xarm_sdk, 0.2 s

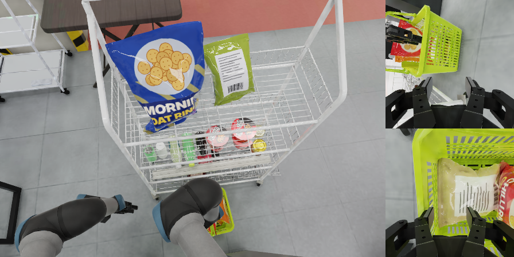R 286 53 188, -1 0 -100, 6 -100 0, 50. L 374 301 200, -20 -82 -53, -15 56 -81, 50. Camera 152 1 1651, 42 -7 -91, -15 -99 1
right.set_servo_cartesian([286.4, 53.2, 188.3, 179.8, 0.5, 3.3])
right.set_gripper_position(501)
left.set_servo_cartesian([374.3, 300.6, 199.9, -123.1, -13.5, 175.3])
left.set_gripper_position(502)

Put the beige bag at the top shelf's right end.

right.set_servo_cartesian([289.6, 51.6, 201.3, 180.1, 0.3, 3.3])
right.set_gripper_position(500)
left.set_servo_cartesian([374.3, 300.6, 200.0, -123.1, -13.6, 175.4])
left.set_gripper_position(500)
